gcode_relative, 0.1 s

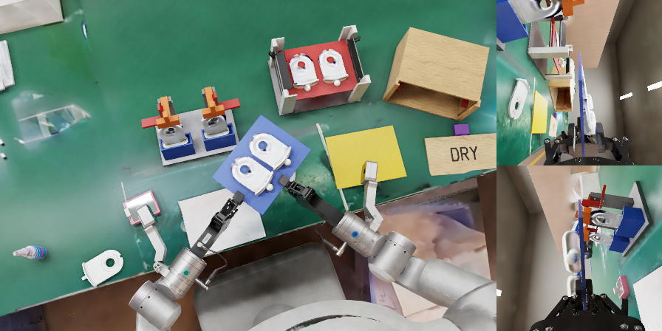R 319 -92 149, 83 56 -2, -1 -1 -100, 4. L 314 12 152, 56 -83 0, 1 0 100, 27. Camera 173 37 1036, 22 -8 -97, -33 -94 0

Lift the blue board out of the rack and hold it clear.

T1 G91 G1 X0.0 Y0.0 Z0.0 A0.0 B0.0 C0.0 S0.0
T2 G91 G1 X1.2 Y-2.5 Z0.2 A0.0 B0.0 C0.0 S25.8
